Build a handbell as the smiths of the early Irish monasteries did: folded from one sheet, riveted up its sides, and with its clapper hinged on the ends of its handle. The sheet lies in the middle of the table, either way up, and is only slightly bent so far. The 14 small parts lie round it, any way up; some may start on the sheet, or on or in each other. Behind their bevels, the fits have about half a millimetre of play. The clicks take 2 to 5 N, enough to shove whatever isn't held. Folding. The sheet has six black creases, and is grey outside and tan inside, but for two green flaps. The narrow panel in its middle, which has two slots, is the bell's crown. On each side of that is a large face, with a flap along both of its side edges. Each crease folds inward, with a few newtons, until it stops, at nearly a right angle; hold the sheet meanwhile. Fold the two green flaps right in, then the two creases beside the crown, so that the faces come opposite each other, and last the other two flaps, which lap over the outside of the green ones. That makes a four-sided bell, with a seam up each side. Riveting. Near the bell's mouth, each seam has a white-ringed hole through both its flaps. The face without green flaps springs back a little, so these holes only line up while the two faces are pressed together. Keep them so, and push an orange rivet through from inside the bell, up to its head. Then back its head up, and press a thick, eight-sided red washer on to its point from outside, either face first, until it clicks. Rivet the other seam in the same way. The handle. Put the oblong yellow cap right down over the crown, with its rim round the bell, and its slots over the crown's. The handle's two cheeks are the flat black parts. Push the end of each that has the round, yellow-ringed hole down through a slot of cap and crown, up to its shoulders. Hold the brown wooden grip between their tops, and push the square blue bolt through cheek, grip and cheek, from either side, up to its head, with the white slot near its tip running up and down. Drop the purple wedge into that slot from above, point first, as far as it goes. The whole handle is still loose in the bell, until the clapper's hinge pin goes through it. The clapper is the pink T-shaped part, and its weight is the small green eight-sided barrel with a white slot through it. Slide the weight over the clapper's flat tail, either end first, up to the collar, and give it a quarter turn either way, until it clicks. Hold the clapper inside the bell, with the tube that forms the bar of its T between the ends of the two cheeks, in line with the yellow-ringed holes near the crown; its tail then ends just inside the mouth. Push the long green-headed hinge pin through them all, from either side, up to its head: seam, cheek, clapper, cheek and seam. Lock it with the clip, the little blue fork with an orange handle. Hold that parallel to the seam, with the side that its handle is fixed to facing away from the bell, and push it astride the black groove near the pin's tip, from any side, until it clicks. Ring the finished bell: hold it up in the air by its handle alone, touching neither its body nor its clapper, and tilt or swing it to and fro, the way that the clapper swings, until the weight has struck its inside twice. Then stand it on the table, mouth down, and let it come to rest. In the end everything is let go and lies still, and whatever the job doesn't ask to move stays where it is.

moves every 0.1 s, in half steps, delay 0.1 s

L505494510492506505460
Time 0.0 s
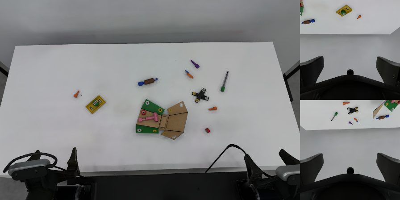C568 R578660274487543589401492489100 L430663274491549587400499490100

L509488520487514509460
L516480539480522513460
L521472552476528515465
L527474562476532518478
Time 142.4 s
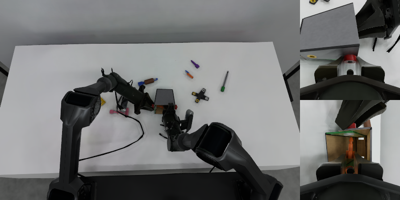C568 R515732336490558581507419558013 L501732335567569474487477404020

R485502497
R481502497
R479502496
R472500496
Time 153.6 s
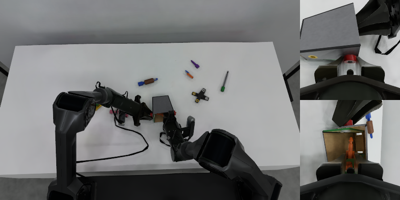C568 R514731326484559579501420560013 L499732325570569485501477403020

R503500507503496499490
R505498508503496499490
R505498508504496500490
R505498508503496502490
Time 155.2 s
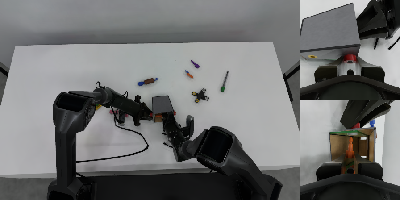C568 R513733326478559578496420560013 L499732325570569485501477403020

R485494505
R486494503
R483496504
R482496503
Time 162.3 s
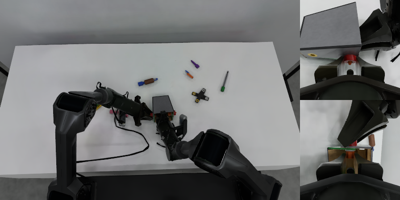C568 R506732327478558578495419559013 L499732325569571485505475403020

R474488493501492506490 L523478491499506483490
R474488493502492504490 L523480491500506486490
R475488494502492504490 L523480491498504489490
R475488494502492504490 L523480491498504489490
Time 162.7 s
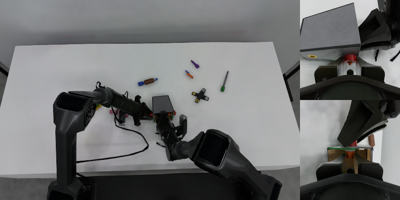C568 R506732327478558578496419559013 L499732325570569484502476403020

R475488494502492504490 L523480491499504490490
R475488494502492504490 L523480491499504490490
R475488494502492504490 L523480491499504490490
R475488494502492504490 L523480491499504490490
R475488494502492504490 L523480491497504491490
R475488494502492504490 L523480491497504491490
R475488494502492504490 L523480491499504490490
R475488494502492504490 L523480491499504490490
R475488494502492504490 L523480491498504492490
R475488494502492504490 L523480491498504492490
R475488494502492504490 L523480491498504492490
R483492496502496504490 L514486493499502494490
R491496499501498503490 L508492495499502497490
R497500501499500502490 L499496497501502498490
R504502500499502502490 L494502498502500501490
L496500500502500501514
L496500500500500500509
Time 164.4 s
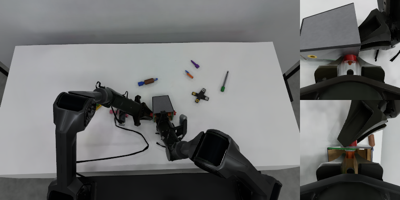C568 R506732327478558578496419559013 L499732325571569484502476403022

L496500500500500500506
L493504503
L493504503
L493504503
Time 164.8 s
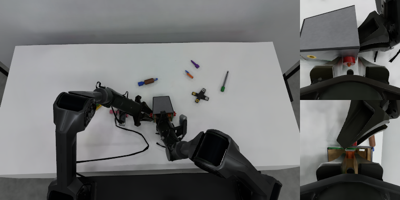C568 R506732327478558578496420559013 L500732325571568484501475403029

L493504503
L493504503
R502498501501500498514 L480486501
R502498501501500498509 L466470502
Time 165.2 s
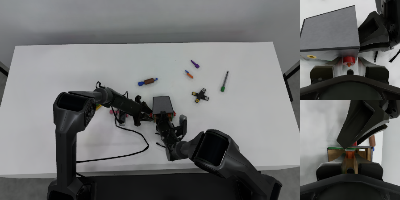C568 R506732327477558578497420559014 L499731325571568484501475403029

R502500501501500498506 L466470497505506503540
R507500504 L468486494508514505540
R510492492 L467496488513524509540
R511484476 L466496486519534512535
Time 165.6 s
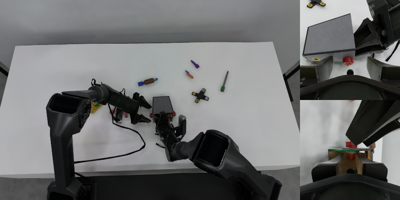C568 R505732326476558578495419559022 L497725324571568482496479402070

R514480464 L462492490523538512522
R519480460 L457490496525540513507
R518488476 L456490498526542515500
R515492491 L455492500526542515500
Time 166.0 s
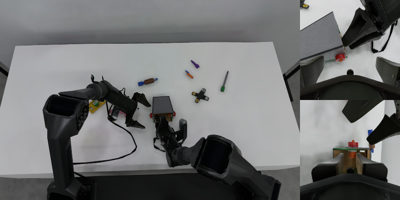C568 R505730320476559577495420559022 L493723321564573475475489404098

R512494500 L455492504525542516500
R512496503 L456494505525542516500
R512496503 L459494509525542516500
R512496503 L462496511526542519500
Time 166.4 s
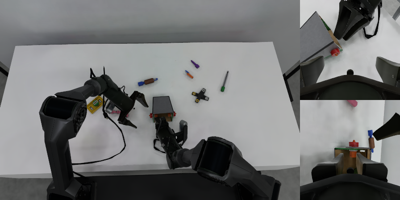C568 R505729319476559577495420559022 L488720320552580470453498412098

R511498502 L468496517526542519500
R506498502 L473496520526542519500
L481498526525540521500
L488500530525540521500
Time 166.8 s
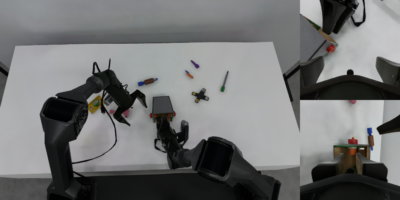C568 R506729320477558578496419559022 L484719321538587469433503426098

L501498536526540522500
L508500539528538520500
L519502541528538520500
L529504540528536520500
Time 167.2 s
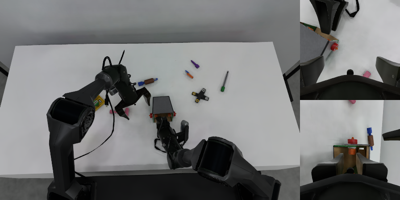C568 R506729320477558578496419559022 L486717325521595475416504446098

L544502543530536519500
L553500543532536521500
L563498543533534519500
L567498543534532517500
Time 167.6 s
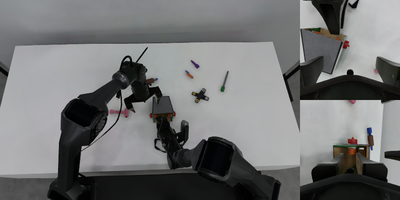C568 R506729320477558578496419559022 L494716329509598485406503465098

L567504540534528514500
L557508537530522512500
L548512533525518509500
L531512529520512506500
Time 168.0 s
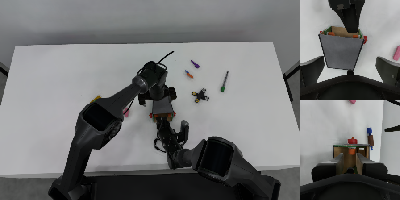C568 R506729320477558578496419559022 L506715332500600499402500482098

L517520525515506503500
L506528523512500500500
L505530525510500499500
L504530524510500499500
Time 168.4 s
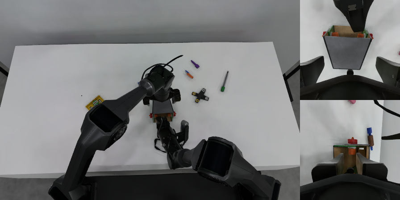C568 R506729320477558578496419559022 L509718333498600503401498487098

L505530522510500499500
L505528522510500499500
L505528522510500499500
L503526521508500498500
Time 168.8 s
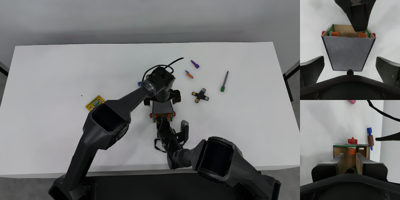C568 R506729320477558578496419559022 L509721334497600504401498487098

L504520519508500498500
L503514518508500498500
L501512520508500498500
L501510520508498498500
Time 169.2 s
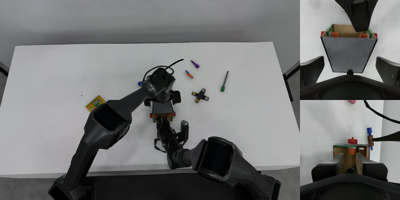C568 R506729320477558578496419559022 L510722334497600504401498488098

L500510519508498498500
L500510519508500498500
L500510514506500499500
L497508508
L496506502
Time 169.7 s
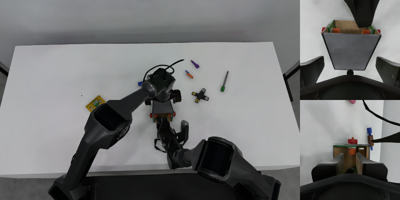C568 R506729320477558578496419559022 L510723336498600507401499488098

L496502502
hold
hold
hold
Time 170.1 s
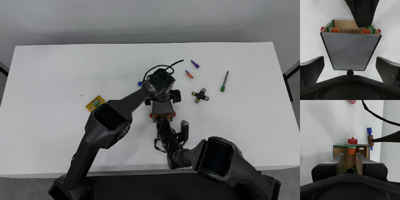C568 R506729320477558578496419559022 L510724336498600507401499488098

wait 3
R523490501493506503500 L501522498500504500500
R548480500488514504500 L503544499500508500500
R570474498482520505500 L503548499500508500500
R583476494480524506500 L500542500500506500500
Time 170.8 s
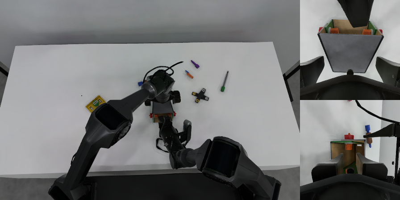C568 R510725320479559578498420561022 L510728336498600507401499488098

R575482491480520506500 L501528503
R574484485478520508500 L500518504
R577486480477520509500 L501514503
R571488479480520509500 L501512503
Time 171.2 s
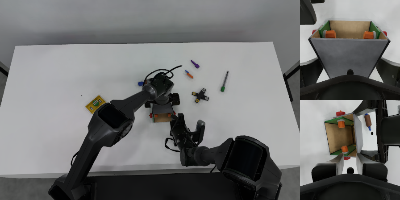C568 R523720318485566574509426567022 L510732336498600507401499489098

R572490473479520510500 L502508501
R574490467476520511500 L500504500
R565494468479518510500
R559498467479518510500
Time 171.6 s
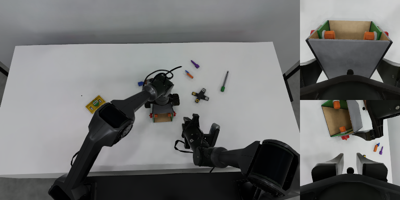C568 R535717314489572569520434572022 L510734336498600507401499489098

R556500465482516510500
R538502474486510507500 L502500501500502500460
R520506484491506503500 L500500500500500500460
R504508493493504503500 L499500502500500500460
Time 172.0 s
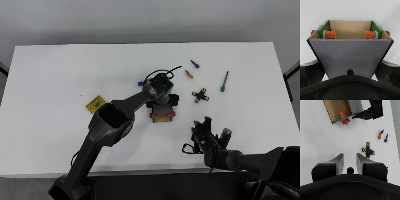C568 R543715310491576564528440575022 L510734336498600507400499490084

R500506496494502501500 L500500500500500500460
R500506496 L500500500500500500460
R500506496
R499504497
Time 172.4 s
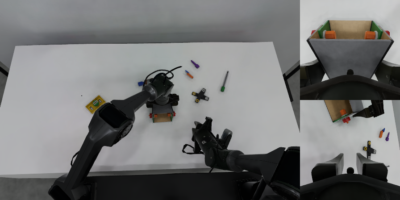C568 R544716309491577563529442576022 L510734336498600507400499490084

hold
hold
L500478500
L501456498
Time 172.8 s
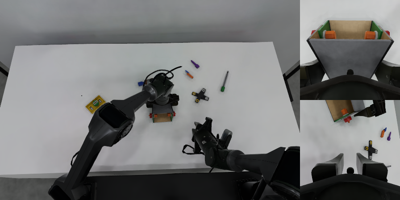C568 R544716309491578562529442576022 L510734336498600507400499490084

L501456498
L504448500500510500490
L509442501503520499490
L511448502503534499490
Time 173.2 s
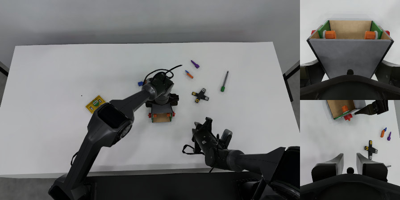C568 R544716309491578562529442576022 L509730335497600506400497495084

L513454501504542498490
L514462500504548498490
L514468500503550499490
L514472497501550498490
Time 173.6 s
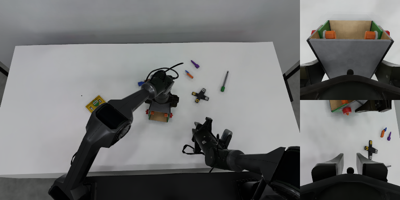C568 R544716309491578562529442576022 L508728335498600507401497516084

L515472495501550498490
L517474496501550498490
L517474496501550498490
L517474496501550498490
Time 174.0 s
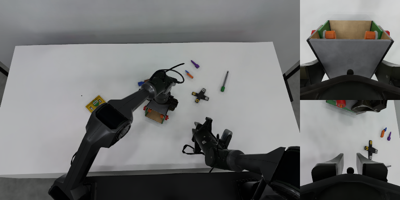C568 R544716309491578562529442576022 L508728335498600506410496544084

L519476496499550497490
L519476496500550496490
L520478494500550496490
L519480493499550497490
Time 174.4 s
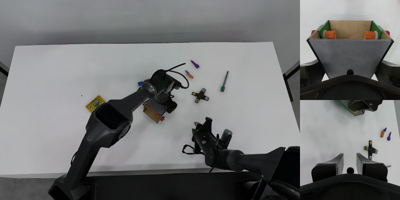C568 R544716309491578562529442576022 L508727335500600505426496567084

L517480492501550498490
L517480492499552497490
L517482492499552497490
L517482492499550497490
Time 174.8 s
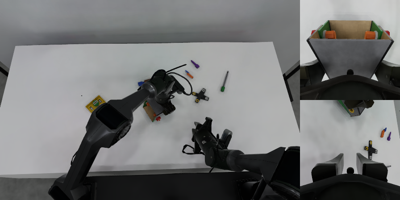C568 R544716309491578562529442576022 L508727334501600504448497586084

L517482492500550496490
L517482492500550496490
L517482492500550496490
L517484492500550496490
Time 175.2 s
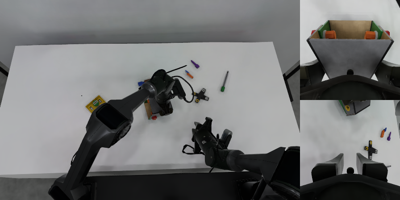C568 R544716309491578562529442576022 L508727334503600503475498597084

L517484492499550497490
L517484492499550497490
L518484490499550497490
L518484490500550496490
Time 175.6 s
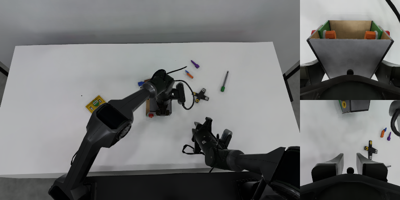C568 R544716309491578562529442576022 L508727334504600501503499600084

L518484490500550496490
L517486492500552496490
L517488492500552496490
L518490490500550496490
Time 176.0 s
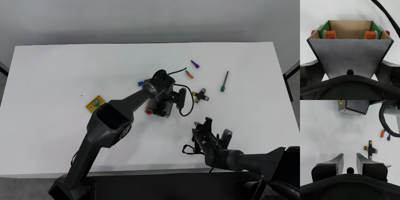C568 R544716309491578562529442576022 L509728334505600500531499595084

L518492490499550494490
L517488492499534494490
L516486494500518496490
L516484498500504496490
